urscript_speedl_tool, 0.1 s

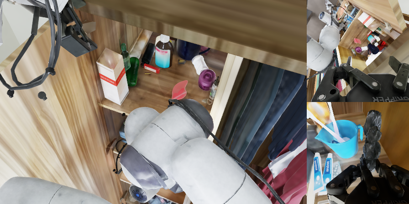R 99 1158 534, 43 57 70, 83 5 -55, 25. L -123 367 425, 27 88 40, -28 -32 90, 88. Camera 835, 0 82 57, 100 0 0

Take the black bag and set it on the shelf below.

speedl(in_tool([0.043, 0.019, 0.106, -0.17, 0.42, 0.02]), a=5) # right
rq_move(255) # right
speedl(in_tool([0.000, 0.000, 0.000, 0.00, 0.00, 0.00]), a=5) # left
rq_move(0) # left
